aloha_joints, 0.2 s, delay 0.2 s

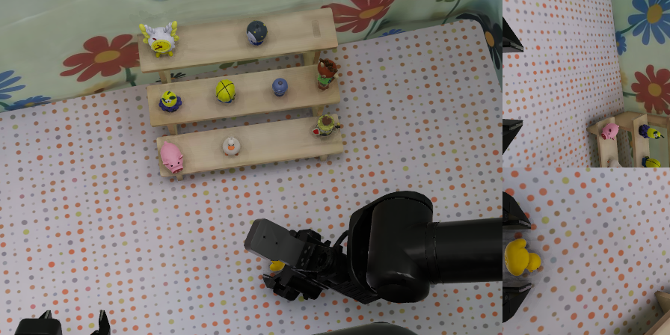R joints -45 -36 103 -101 -66 32 -25, 292 -34 20, 25 37 -89, 84 -55 1, 56. L joints 14 84 -64 -132 59 -15 46, 242 266 161, 70 -12 -70, -17 -98 0, 68. Camera 155 35 1196, 24 -4 -97, -17 -99 0
[0.240, 1.474, -1.111, -2.303, 1.027, -0.256, 0.799, 0.63, -0.780, -0.632, 1.792, -1.755, -1.150, 0.550, -0.434, 0.52]

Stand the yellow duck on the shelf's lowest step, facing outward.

[0.129, 1.313, -1.037, -2.350, 1.373, -0.057, 0.897, 0.64, -0.809, -0.716, 1.787, -1.884, -1.186, 0.585, -0.475, 0.52]
